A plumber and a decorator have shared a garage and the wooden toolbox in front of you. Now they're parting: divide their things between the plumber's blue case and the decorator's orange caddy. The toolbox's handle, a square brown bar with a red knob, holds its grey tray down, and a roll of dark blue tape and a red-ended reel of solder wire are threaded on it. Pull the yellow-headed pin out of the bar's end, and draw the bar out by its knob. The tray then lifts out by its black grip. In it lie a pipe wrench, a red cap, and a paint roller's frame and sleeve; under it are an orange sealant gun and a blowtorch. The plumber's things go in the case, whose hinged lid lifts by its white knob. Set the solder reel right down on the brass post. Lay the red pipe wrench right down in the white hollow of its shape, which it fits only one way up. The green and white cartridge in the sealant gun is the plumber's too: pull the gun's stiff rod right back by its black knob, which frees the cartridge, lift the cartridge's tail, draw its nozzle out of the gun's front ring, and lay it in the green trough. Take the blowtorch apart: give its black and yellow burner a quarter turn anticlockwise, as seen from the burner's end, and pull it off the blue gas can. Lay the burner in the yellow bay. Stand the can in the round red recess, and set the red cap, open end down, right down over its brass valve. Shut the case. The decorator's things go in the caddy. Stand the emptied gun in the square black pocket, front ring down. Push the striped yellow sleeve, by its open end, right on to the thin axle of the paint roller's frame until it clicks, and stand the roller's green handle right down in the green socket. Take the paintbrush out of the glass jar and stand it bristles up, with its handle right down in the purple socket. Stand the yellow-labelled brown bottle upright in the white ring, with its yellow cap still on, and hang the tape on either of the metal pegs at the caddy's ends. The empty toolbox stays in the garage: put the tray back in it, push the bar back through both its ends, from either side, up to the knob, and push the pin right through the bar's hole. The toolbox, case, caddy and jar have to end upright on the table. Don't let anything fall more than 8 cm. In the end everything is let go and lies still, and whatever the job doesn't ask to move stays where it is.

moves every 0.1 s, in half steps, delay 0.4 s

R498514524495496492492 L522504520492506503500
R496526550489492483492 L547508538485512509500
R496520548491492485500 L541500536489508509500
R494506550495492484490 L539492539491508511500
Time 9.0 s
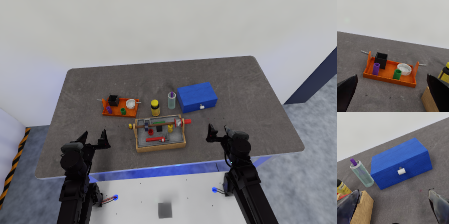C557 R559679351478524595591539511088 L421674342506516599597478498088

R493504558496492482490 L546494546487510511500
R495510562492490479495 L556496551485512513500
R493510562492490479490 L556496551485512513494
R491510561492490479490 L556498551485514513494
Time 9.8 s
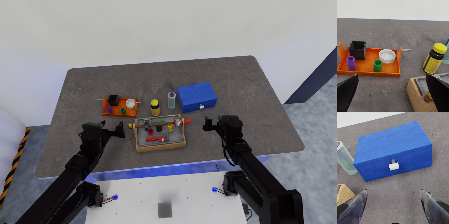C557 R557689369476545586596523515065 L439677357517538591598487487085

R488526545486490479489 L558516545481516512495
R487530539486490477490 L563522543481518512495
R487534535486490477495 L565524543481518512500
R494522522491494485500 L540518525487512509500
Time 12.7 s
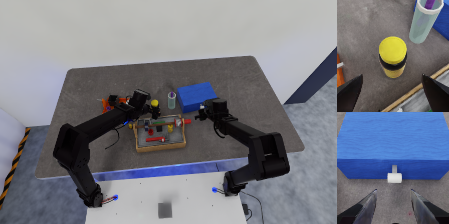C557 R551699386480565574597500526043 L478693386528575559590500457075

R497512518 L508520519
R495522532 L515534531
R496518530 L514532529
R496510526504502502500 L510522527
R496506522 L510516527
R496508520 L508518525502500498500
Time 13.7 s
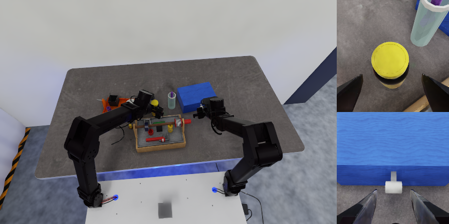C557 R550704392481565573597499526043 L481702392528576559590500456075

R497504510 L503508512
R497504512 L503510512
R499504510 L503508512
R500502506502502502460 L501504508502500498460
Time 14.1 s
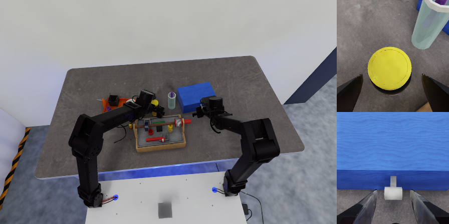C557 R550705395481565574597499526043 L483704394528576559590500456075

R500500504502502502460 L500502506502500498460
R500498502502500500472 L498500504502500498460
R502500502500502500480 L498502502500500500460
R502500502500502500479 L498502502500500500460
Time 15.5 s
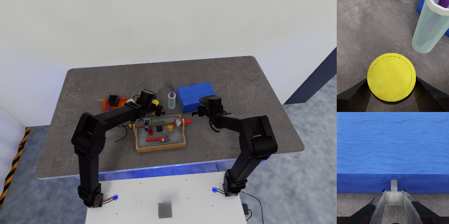C557 R549706396481565574597500526022 L484706396529575559590500456048

R491424537510500503490 L453440540500456498490
R488424545510500503490 L447456540498456498490
R486428549510498503490 L443462539498456498490
R486438553508498503490 L441466537500456498490
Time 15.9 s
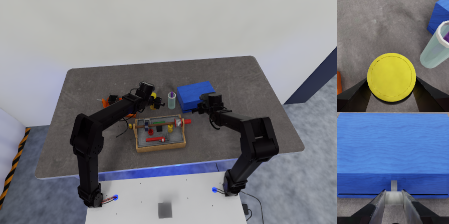C557 R549701398481564574597500526022 L480693402521575563595499470048

R485444555508498503490 L439472537500456498490
R483450559508500503490 L439482533500456498490
R483456563508500503490 L437490529500456498490
R482462567508500503490 L438498521500456498490
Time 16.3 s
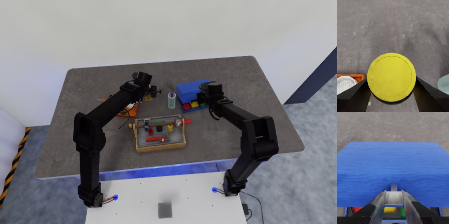C557 R546688407480560577597500525022 L471685410505575566600498495048

R480468569508500503490 L440502517502454498490
R480478571508500503490 L443512509500454500490
R480484573508500503490 L444518501500454502490
R480492573506498502490 L449530488500456502490
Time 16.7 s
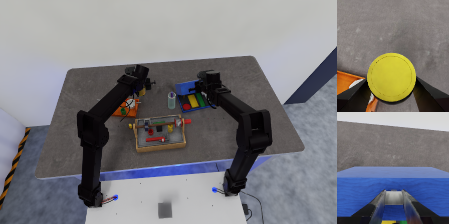C557 R543680419479556580597500526022 L460683417489575565598497521048

R480498571506498500490 L452536478500456504490
R488500543 L469522483502470504490
R492502529504498500490 L476524478500474504490
R492504527 L480524474500476504490
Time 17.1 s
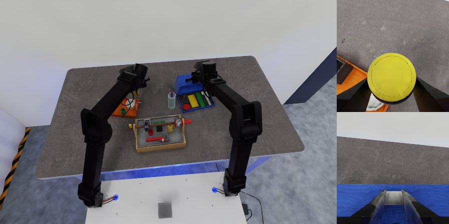C557 R540676432478552583597500525022 L451686419474576560590497543048

R489506531 L480528470500476506490
R492506525502500500490 L486522473500480506490
R495504514 L489510483501486506490
R495504514 L493498491502492504490
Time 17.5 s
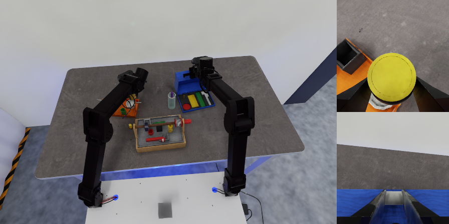C557 R537676442478550584597500525022 L445693415462576553579498561048

R495506516502498500490 L494494496502496504490
R495506516 L494494498501496506490
R495506516 L494494498501496506490
R495504512 L494494498
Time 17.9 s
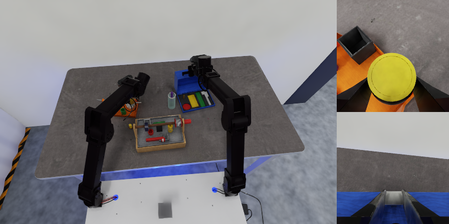C557 R536677446478549584597500525022 L444697411456576548573499568048

R495506510502498500490 L496492498
R495508512 L498494500
R495506512 L498496500
R495504508502498500519
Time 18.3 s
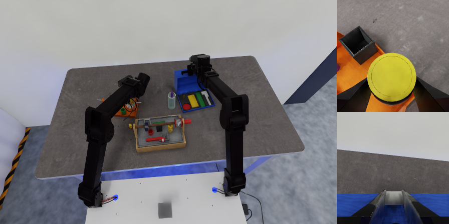C557 R536678449478548585597500525022 L443697411455576547572500569048

R498504502500498500519
R498502502500498500516
R496504500
R496506498
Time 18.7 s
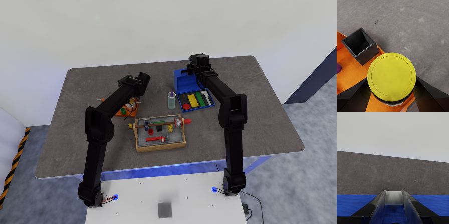C557 R535679451478547585597500525023 L443697411453575547572500570048

R496506498
R498506498
R498506498
R498504498
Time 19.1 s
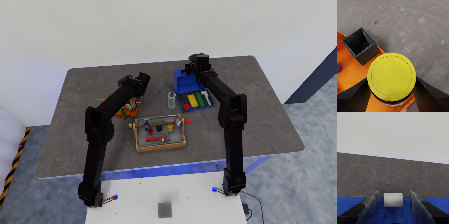C557 R535679451478546586597499525039 L443697411453575547572500570048

R500504500
hold
hold
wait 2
R508484475 L500514500500500498490
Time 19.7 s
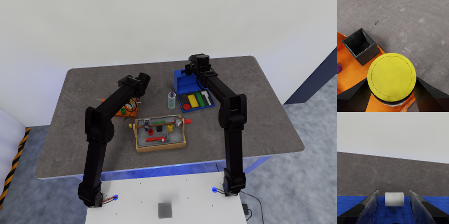C557 R535679451477547585597500526039 L443697411453575547572500570048

R514470449 L500530502
R512462433500492496500 L502536502
R504464428499482492500 L502534502
R500482448497484492500 L500528502
R496498448493478487500 L500526502
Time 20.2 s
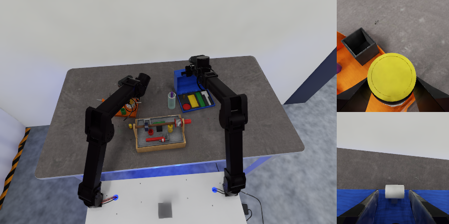C557 R536680448478549584597500526039 L443698411453575547572500570048

R491506439491470485500 L500524502
R490504429490464481500 L500520500
R488502427490464481500 L500514500
R488504425488464481500 L500510500
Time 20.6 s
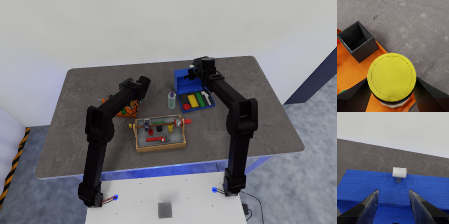C557 R537674438473550582594497533039 L443702411453574548572500570048

R488506425488462481500 L500510500
R490506425488462481500 L500510500
R490506423488462481500 L500510500
R488506423488462481500 L500508500
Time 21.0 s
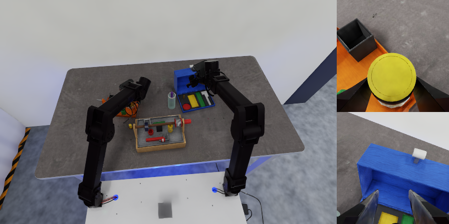C557 R535676424462560571584490554040 L443703411454574548572500570049

R488506421488462481500 L500506500
R487506421486462481500
R487504421488462481500
R487502421487462483500
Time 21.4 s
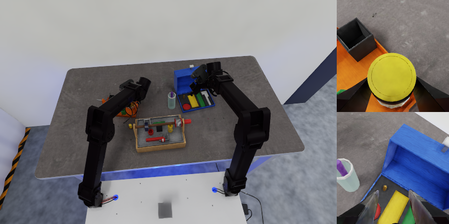C557 R534677411455570556568486572040 L443704411454574548572500570049

R488498421487462483500
R488498421487462483500
R488498421487462483500
R488500421487462483500
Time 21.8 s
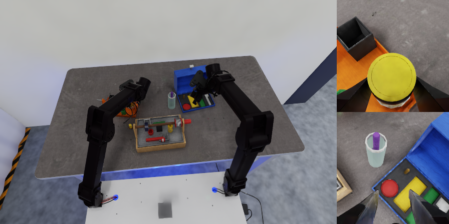C557 R532679398454580539548485587040 L443705411454575548572500570049

R492500421488462481500
R494500427489464483500
R495498437491470485500
R496498448493476489500
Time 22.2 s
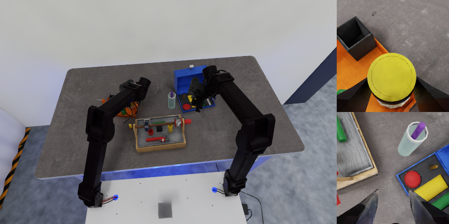C557 R530680384456587521525489596040 L443705411454575548572500570049

R499494466495486494500
R500494472497488494500
R498496472497488494500
R496496470495488494500
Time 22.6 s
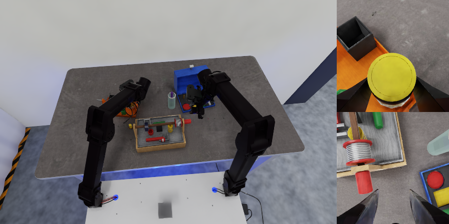C557 R529681374462592508505493600040 L443705411454575548572500570049

R498496474494490496500
R500494476496492496500
R500496476496492496500
R500496476496490496500
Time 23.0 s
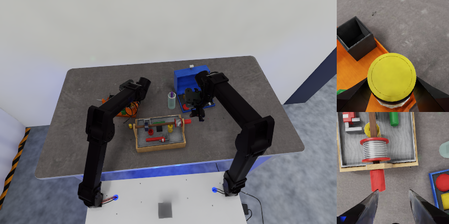C557 R528681368466594502495496600040 L443705411454575548572500570049

R500496478496492496500
R499496484
R501494488
R501494490
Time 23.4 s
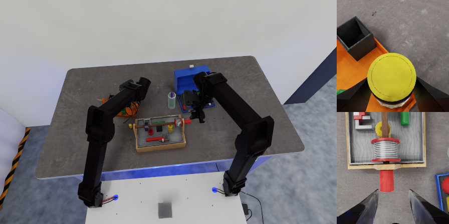C557 R528681365468595498490498599040 L443705411454575548572500570049

R501494492
R501494492
R501494492
R500494494
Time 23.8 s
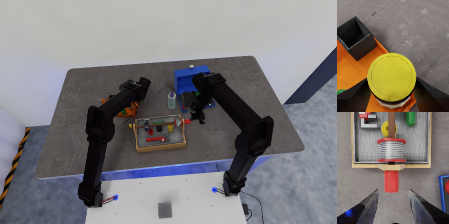C557 R528681364470595497487499599040 L443705411454575548572500570049

R500496496
hold
hold
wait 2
R492520499 L500500500500500500516
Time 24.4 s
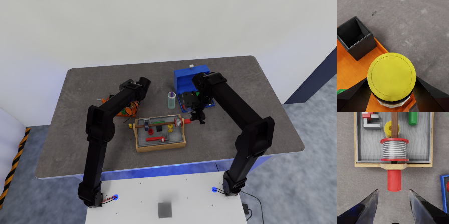C557 R528680363470595496487500599040 L443705411454575548572500570049

R486538501 L500500500500500500516
R484548501 L500500500500500500514
R484548503
R488538503 L511476487
R492530503 L522452476
R496518504500502500461 L531430468
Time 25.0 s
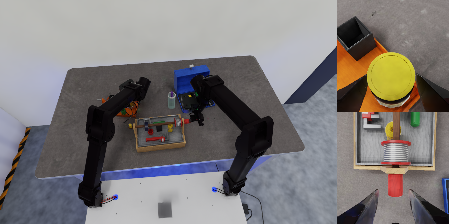C557 R527684362470595496486500599040 L443705411454575548572499570062

R498512502500502500461 L533418467
R500506500498502500475 L518442473
R500506500498502500480 L511454463497492492500
R500506500498502500480 L508456452494488481500
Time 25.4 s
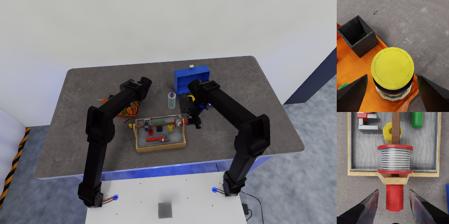C557 R524690362469595497486499599033 L445701408454576547572500569063

R500506500498502500480 L507460444490484471496
R500506500 L504472446489480467500
R500506500 L498488446487478465494
R500506500 L494492445487478465500
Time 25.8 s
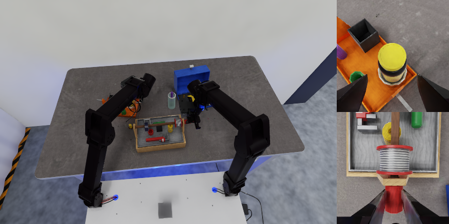C557 R524690362469595497486499599021 L449691403456577546571499571063

R500504500 L496488446487478463495
R500504500 L498488446487480463500
R500504500 L496490446487478465494
R500504500 L496490446487478465500
